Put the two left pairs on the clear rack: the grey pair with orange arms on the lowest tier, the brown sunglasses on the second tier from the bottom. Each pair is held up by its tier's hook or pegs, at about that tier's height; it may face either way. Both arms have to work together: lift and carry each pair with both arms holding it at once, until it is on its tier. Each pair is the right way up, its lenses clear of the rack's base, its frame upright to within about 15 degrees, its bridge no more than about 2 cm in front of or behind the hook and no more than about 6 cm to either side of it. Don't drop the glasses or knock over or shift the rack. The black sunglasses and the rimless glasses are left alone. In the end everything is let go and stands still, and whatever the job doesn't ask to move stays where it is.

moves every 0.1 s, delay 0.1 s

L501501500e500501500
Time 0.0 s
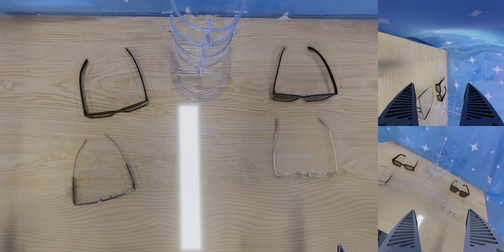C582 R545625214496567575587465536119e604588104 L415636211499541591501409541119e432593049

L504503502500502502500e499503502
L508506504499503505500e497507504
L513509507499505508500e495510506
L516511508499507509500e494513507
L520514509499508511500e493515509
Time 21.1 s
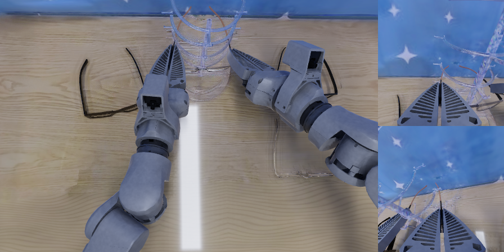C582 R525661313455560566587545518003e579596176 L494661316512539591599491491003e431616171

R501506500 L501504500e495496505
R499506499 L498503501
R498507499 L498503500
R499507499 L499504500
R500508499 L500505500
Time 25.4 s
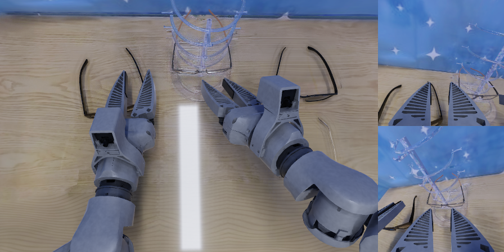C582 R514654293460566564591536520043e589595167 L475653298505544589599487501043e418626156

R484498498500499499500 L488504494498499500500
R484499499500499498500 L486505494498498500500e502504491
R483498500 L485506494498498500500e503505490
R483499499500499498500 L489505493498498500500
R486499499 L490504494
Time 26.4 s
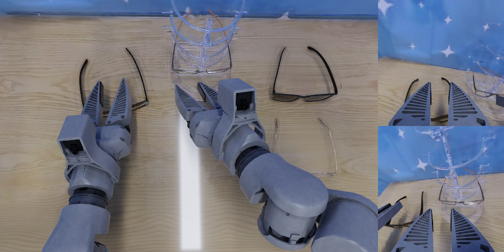C582 R501656292463568563593530521043e583598172 L462654294500548588599485508043e417629150

R488500502 L489505495498499500500
R486500503500499499500 L488506494498499500500e504504491
R485501503500499498500 L486506493498498500500e505504490
R485500503 L489506492
R487500502500499499500 L490505494498499500500
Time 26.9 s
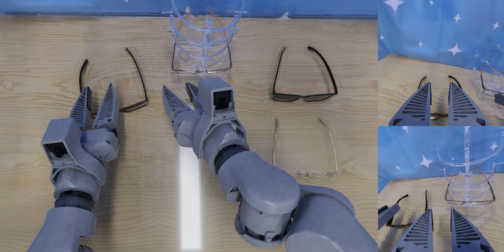C582 R494657292465570562594527522043e578599175 L455656291498551586598484512043e417630146

R489500502500500498500 L490506494498498499500
R489501503 L489506494
R487500503500499499500 L490506494498499500500
R489500504 L490505495498499500500e504502495
R491499503500500498500 L491504496e505502495
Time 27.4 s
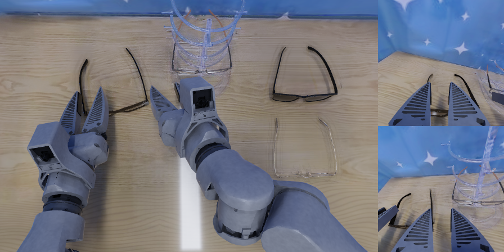C582 R488659292466571562594525523043e573600178 L449657289496553585597483515043e416631144

R492500502 L494504495498499500500
R492499502 L495504496
R494500502500499499500 L494504497
R495500503 L494504496499499500500
R495499503 L495505496
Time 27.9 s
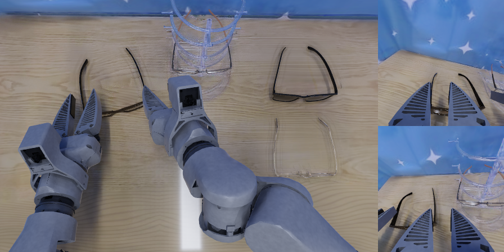C582 R485660292467572561594523523043e569600180 L446658288495554584597483517043e417631142

R495499503 L496505496
R496499503 L496504497498499500500
R496499502500500499500 L496503497
R496499502 L497502498
R496499502 L497502498
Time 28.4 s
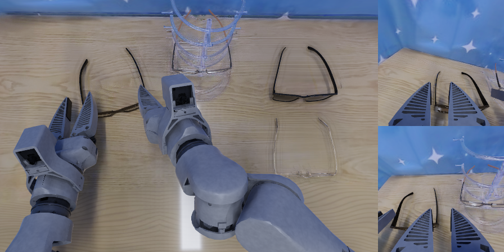C582 R483660293468572561595523523043e567601181 L444659287494555583597483518043e417632142

R497500502 L498503498
R498499502500500499500 L498503498
R498499502 L498503498499499500500e505501497
R498499502 L498503497e506501497
R498499502 L499503497
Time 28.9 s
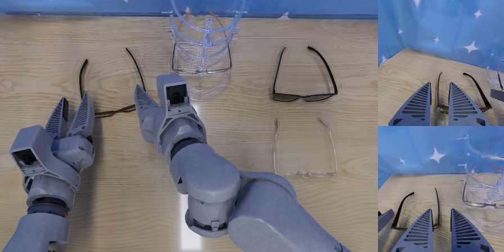C582 R481661293468573561595522523043e565601182 L442659287493555583597483519043e417632141

R498499502 L497503497
R498499502501500499500 L497503498
R498499502 L497504498
R497498502e500495504 L497504498499500500500
R498498503e500494505 L496503497
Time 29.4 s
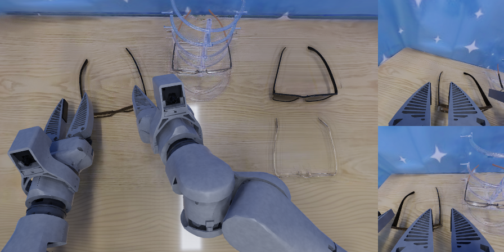C582 R479662293469573561595521524043e564601183 L441660286493555583596482520043e418632140

R499495505 L498503497
R500496504 L500503498
R500498502 L500503498
R499498501 L500502499
R499498501 L501502499
R500498501 L501502499
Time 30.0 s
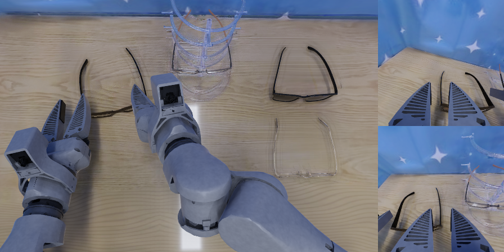C582 R479662294469573561595521524043e564600183 L440660286493556583596482520043e418632140

L501502499
hold
hold
hold
R499505502500499499487 L502507501498499500486
R498511504500499499487 L503512503497498500486
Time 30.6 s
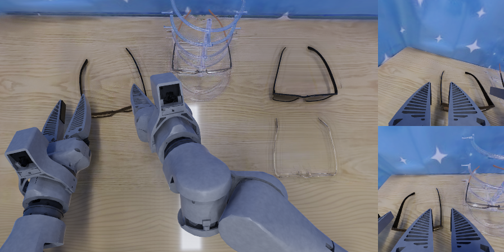C582 R479661294469573561595521524043e564600184 L440660285493556583596482520043e418632140

R497513504500499499493 L503512505497498500493
R496512503 L501509505498499500500
R496512504 L500508507497499499500
R495513504 L499509509496500499500
R495515504 L501510510495501499500
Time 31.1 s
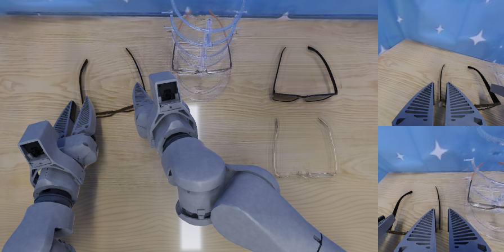C582 R478666296469573561595520525029e562600184 L442667286492561579596483522028e420631143

R496512502 L501506508496501499500
R497510501 L501503506
R497509501 L500503505
R498507499500500500471 L500501504501499500471
R499504498500500500471 L499498504501499500471
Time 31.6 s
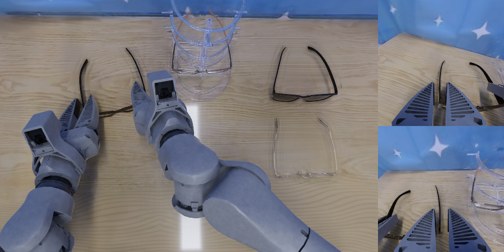C582 R476671298469573561595520524020e559601185 L442672289494566575596483522020e420630148

R499503498500500500489 L498497502501499500489
R499502499 L497498502
R500502499 L498498502
R500502499 L498497502
R500493496502499500496 L498489499503500501496
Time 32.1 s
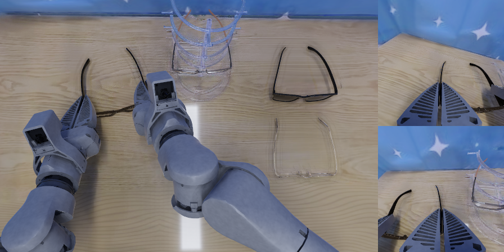C582 R476671298468573561595521524004e559602184 L442672289494565575596483522004e420630148

R500484494504499501496 L498480496505500501496
R508474486507504502496 L505470491508504501496
R515468478510509502496 L511465488510508502496
R511483482506506501496 L508479491507506501496
R504499491 L502495496
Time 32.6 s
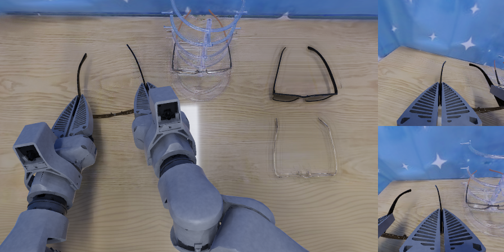C582 R478660292471565570596520521004e567604178 L444660286497557582597483515005e417631142

R502501499
L500498501
R502500500 L500498501
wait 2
R506499497 L505497498
R511498493500502500496 L510496495500501500496
R513498491 L512496494
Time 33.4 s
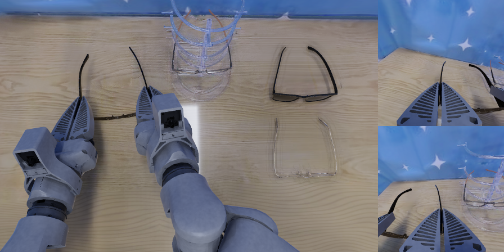C582 R480659291471564571596520521004e569605177 L445659286498555583598483513005e416632141

R512498490500502500496 L511497493500502501496
R508499493 L507498495
R507500493 L507499495
R510499492499501500496 L509498495500502500496
R512498490499502500497 L511497494
